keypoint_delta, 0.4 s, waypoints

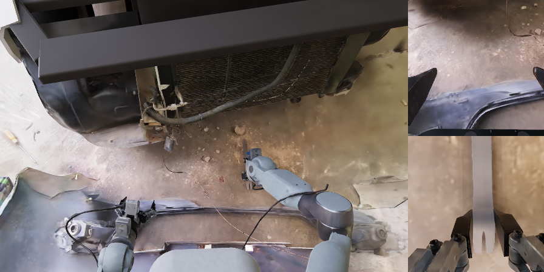R 203 1445 550, -3 97 24, 100 1 9, 24. L -231 1242 392, 8 58 81, 99 3 -11, 101. Camera 1472, 0 88 47, 100 0 0

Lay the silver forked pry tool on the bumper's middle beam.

R495500524527501504475496513
